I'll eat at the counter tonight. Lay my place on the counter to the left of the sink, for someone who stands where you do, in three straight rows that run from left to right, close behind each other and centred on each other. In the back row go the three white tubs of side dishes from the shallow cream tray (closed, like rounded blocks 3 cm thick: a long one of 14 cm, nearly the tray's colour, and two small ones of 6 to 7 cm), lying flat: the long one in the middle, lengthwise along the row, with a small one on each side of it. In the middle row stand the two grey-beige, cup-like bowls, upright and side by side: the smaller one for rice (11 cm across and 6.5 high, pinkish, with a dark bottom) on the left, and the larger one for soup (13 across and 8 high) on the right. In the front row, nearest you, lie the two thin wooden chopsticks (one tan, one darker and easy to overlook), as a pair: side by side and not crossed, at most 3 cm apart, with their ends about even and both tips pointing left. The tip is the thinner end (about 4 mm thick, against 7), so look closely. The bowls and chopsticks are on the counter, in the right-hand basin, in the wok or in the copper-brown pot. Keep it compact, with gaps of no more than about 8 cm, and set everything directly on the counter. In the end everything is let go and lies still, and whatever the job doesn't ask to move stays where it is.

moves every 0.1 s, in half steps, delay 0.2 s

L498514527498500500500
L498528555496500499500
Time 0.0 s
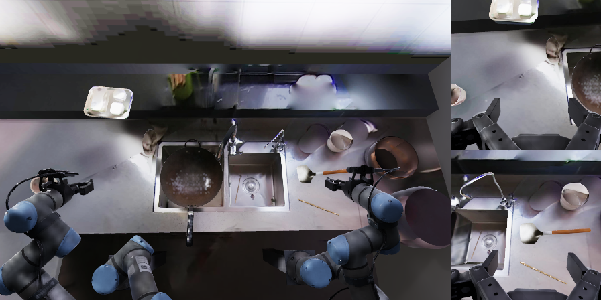C572 R619755305500588547600500500088 L364749302498586551600503499088

L496550598492500499489
L495560618490500499489
L493568636488500500489
L493568636488500498500
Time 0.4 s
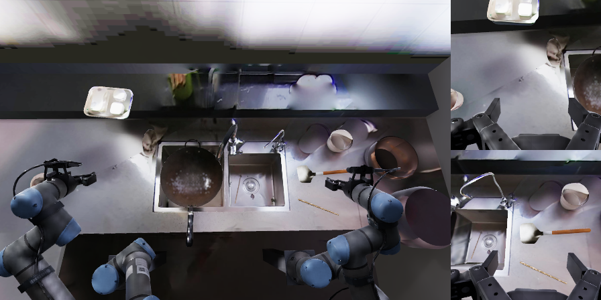C572 R619755305500588547600500500088 L363755313498588548600503499082

L493568636488500498500
L493568634488502500500
L493568634488502500500
L491568637488500500500
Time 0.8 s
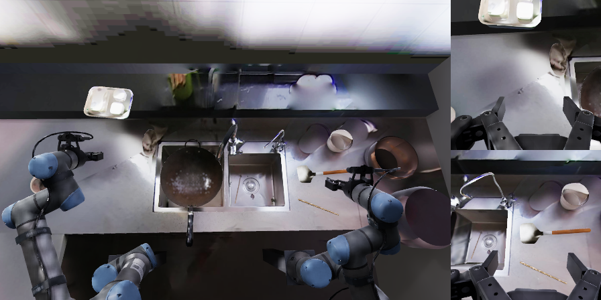C572 R619755305500588547600500500088 L362767337499591541600502499077

L491568637490500497500
L493568636490500499500
L493568634490502499500
L493568636488500500500
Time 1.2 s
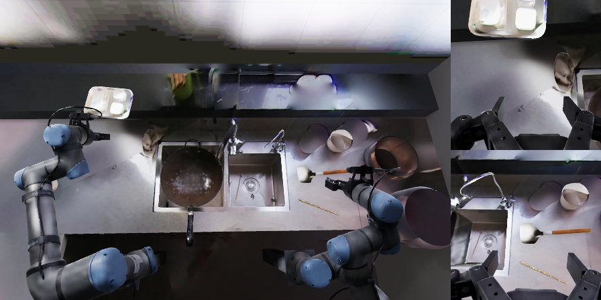C572 R619755305500588547600500500088 L361779362499594535600501498077

L493570634488500498500
L493570636488500498500
L495570632488500500500
L493568632488500500500
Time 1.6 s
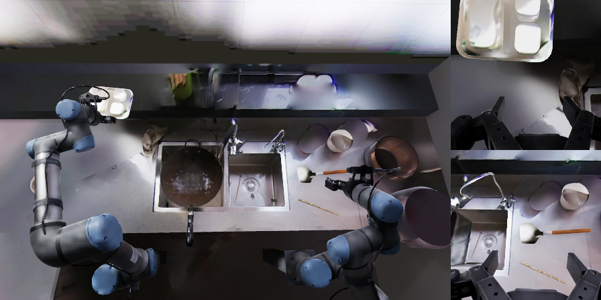C572 R619755305500588547600500500088 L359791386500596528600501498077

L497556604490500499500
L496544581494500499500
L499524538
L499512518
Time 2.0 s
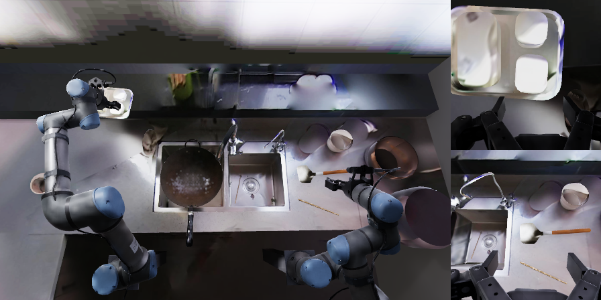C572 R619755305500588547600500500088 L358802407501598522600500497077

hold
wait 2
L501528510498508500500
L501556520498514500500
L502580526500512500500
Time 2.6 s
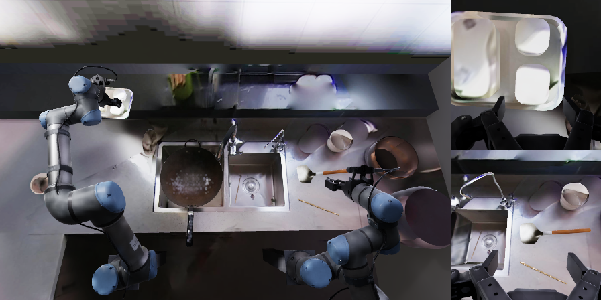C572 R619755305500588547600500500088 L358804411501598521600500497077

L501582522
L502568514
L501550510
L501524506498502500460
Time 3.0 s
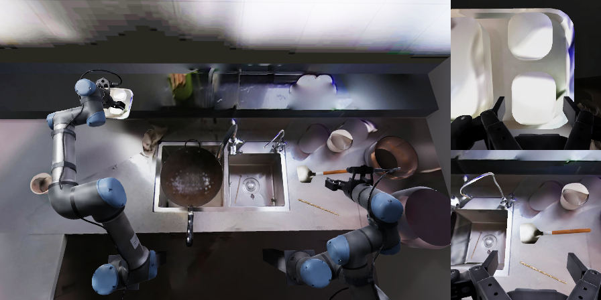C572 R619755305500588547600500500088 L358817415502598521600500492077

L500512502498502500460
L500502500500502500460
L500500500500500500460
L500474500500500500460
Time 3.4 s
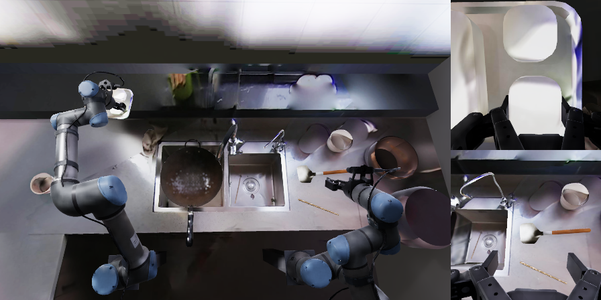C572 R619755305500588547600500500088 L358821416502598520600500491061

L500448500500500500460
L500430500
L500424500
L500450500
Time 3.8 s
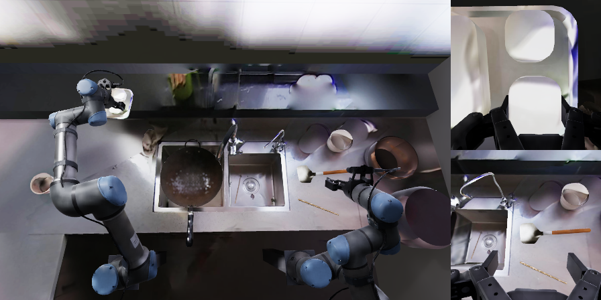C572 R619755305500588547600500500088 L358817416502598520600500491061

L500474502
L500494502
L500496502
hold
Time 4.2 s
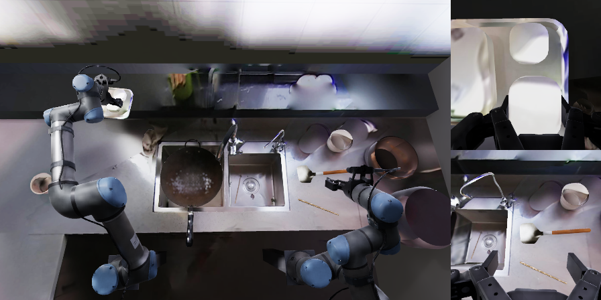C572 R619755305500588547600500500088 L358809416502598520600500491061

hold
L497474490
L495452480
L481474436500498500490
L470516401500496500490
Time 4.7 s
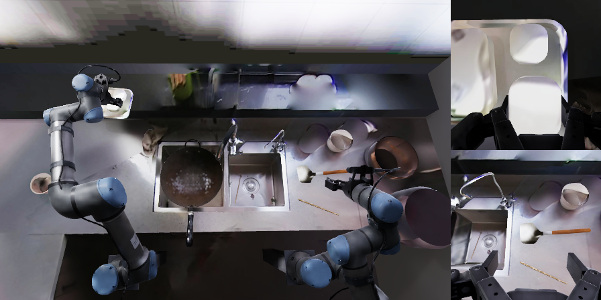C572 R619755305500588547600500500088 L358807415502598521600500491061

L459552373500494500490
L462552374500494500490
L459556373
L462556374500494500490
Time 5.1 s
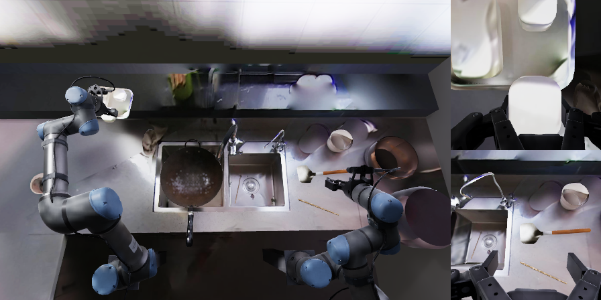C572 R619755305500588547600500500088 L353810398501598520600500493061

L460556374
L462556374502494500490
L462556374500496500490
L462558374500494500490
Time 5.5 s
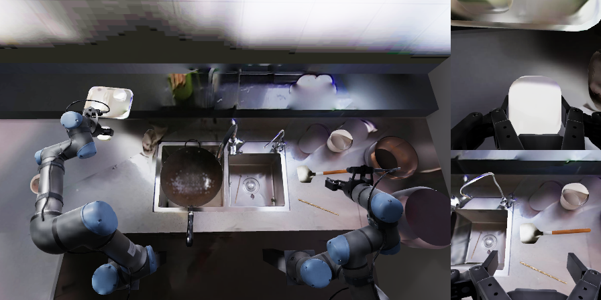C572 R619755305500588547600500500088 L347821375501598520600500497061

L462558376500494500490
L462560374502494500490
L469580395
L474600417500496500490
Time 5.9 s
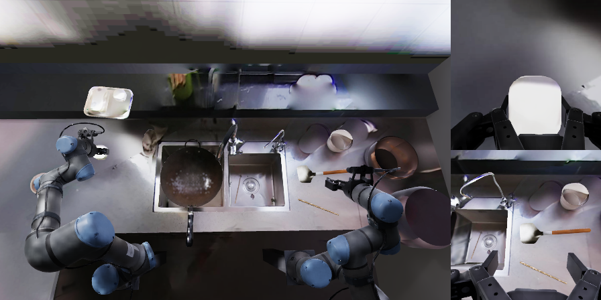C572 R619755305500588547600500500088 L340832353500598521600500500061

L486598456
L493584479
L500556498
L500542498
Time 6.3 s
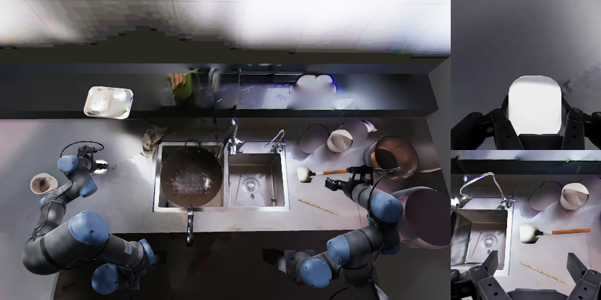C572 R619755305500588547600500500088 L336847340500598521600500502061

L500520498500500500516
L500510498500500500516
L500502498500500500516
L500502498500500500512
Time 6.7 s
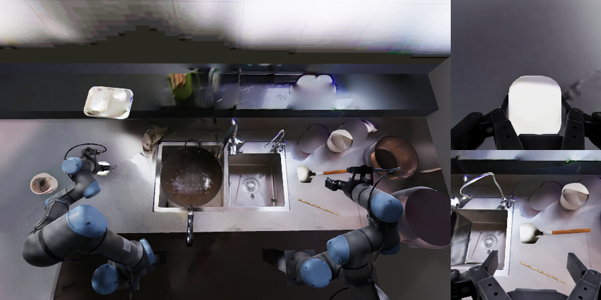C572 R619755305500588547600500500088 L336854340500598521600500502063

hold
hold
hold
hold
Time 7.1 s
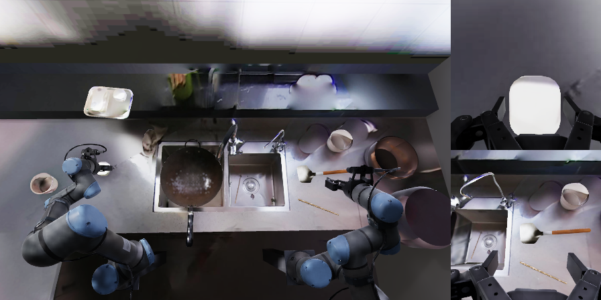C572 R619755305500588547600500500088 L336854340500598521600500502077

L502474500
L502444498
L512418543502502502500
L520418584506504501500
L530424623508504501500
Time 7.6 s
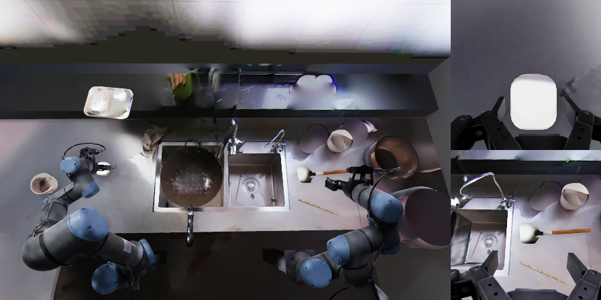C572 R619755305500588547600500500088 L336848340500598521600500502077

L530432623508504499500
L533432629508504501500
L533434629508504501500
L533434629508504501500
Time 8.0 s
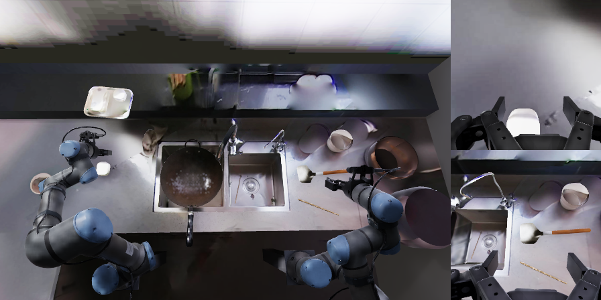C572 R619755305500588547600500500088 L342833362500597526600500499077

L532434627508504499500
L532434627508504499500
L533434629508504499500
L533434629508504499500
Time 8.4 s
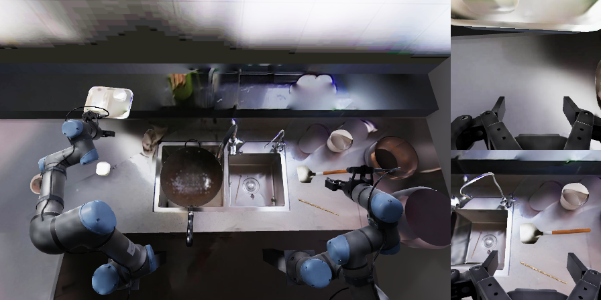C572 R619755305500588547600500500088 L346823382501595530600500497077

L533434629508506499500
L534434626508504499500
L532434627508504501500
L532440627508504501500
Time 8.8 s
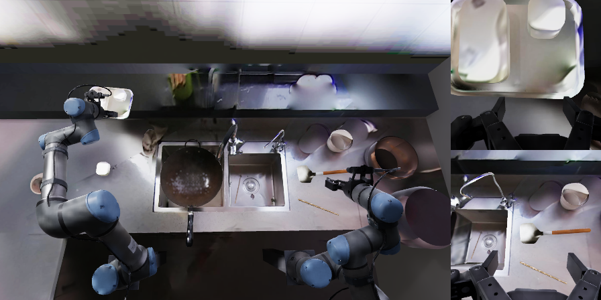C572 R619755305500588547600500500088 L352811406502594535600500494077

L532448625508504501500
L524494585506504499500
L514532544
L505540509
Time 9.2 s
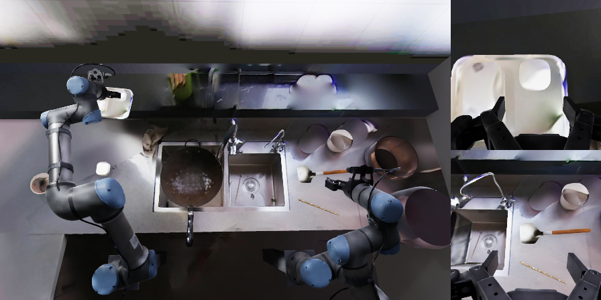C572 R619755305500588547600500500088 L357800428503592540600501492077

L503518504
hold
hold
hold
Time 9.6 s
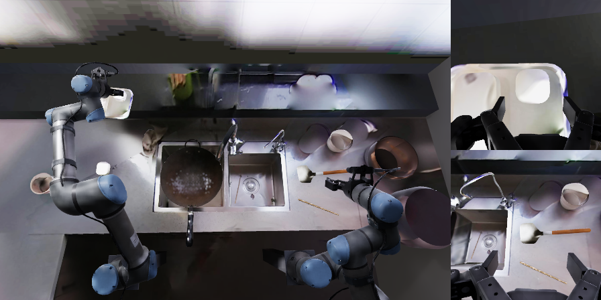C572 R619755305500588547600500500088 L358805431503591540600500491077

hold
L502524512
L503548524
L503570534
L503572534
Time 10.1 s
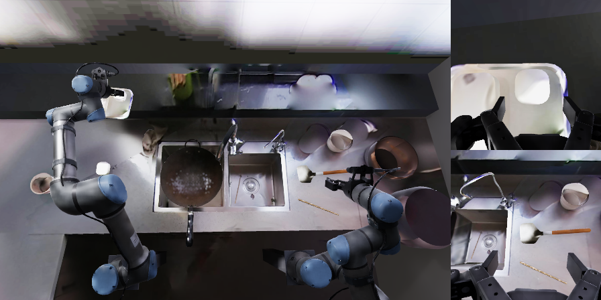C572 R619755305500588547600500500088 L358807432504591540600500491077

L502558526
L503542518
L501518510500500500460
L501508506500500500460
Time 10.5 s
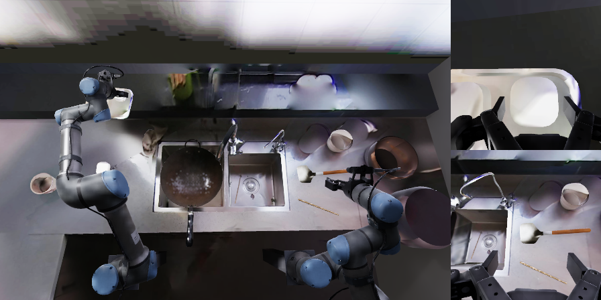C572 R619755305500588547600500500088 L359819437504591540600500491077

L500500502500500500460
L500500500500500500460
L500474500500500500460
L500448500500500500460
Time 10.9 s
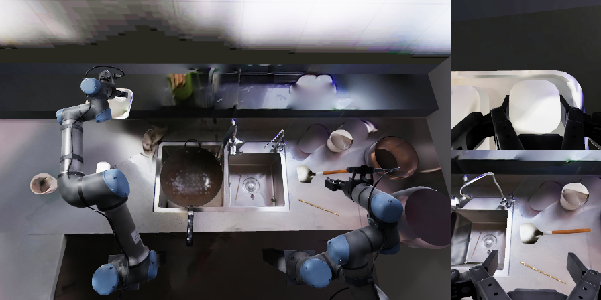C572 R619755305500588547600500500088 L359820438503591541600500491061

L500428500
L500422500
L500450500
L500472500
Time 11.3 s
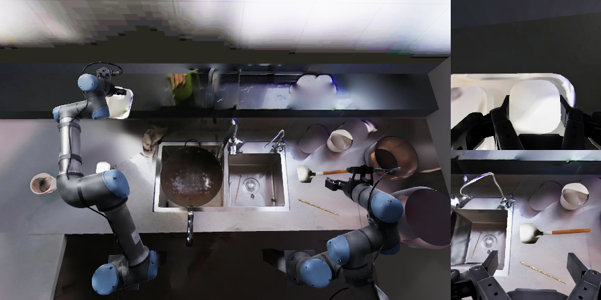C572 R619755305500588547600500500088 L359813438504592540600500491061

L500492500
L500494500
L500494500
L500494500
hold
